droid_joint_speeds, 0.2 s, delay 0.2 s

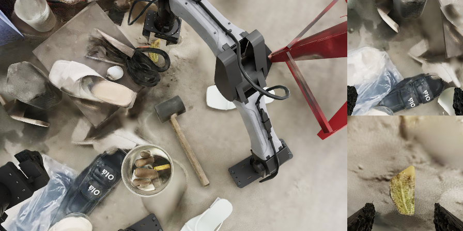R joints 6 141 130 -73 -12 44, 496 -141 63, 8 23 -97, -61 -76 -23, 60. L joints 12 77 100 -85 7 10, 275 271 317, 48 -2 -88, -1 -100 1, 94. Camera 147 -1 782, 15 -9 -99, -49 -87 0

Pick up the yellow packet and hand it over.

[0.02, 0.13, 0.17, -0.06, 0.06, -0.03, 0.36, 0.00, 0.00, 0.00, 0.00, 0.00, 0.00, 0.00]
